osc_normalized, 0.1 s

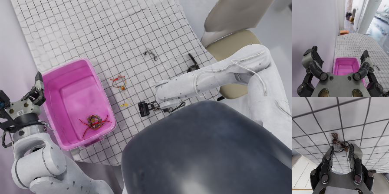R 290 -117 12, -1 0 -100, 99 -17 -1, 48. L 472 289 490, 99 0 -12, 0 -100 0, 121. Camera 186 25 1043, 16 -8 -98, -43 -90 0

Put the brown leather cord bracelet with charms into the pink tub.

[0.000, 0.005, 0.033, 0.000, 0.000, 0.000, 0.92, 0.000, 0.000, 0.000, 0.000, 0.000, 0.000, -1.00]
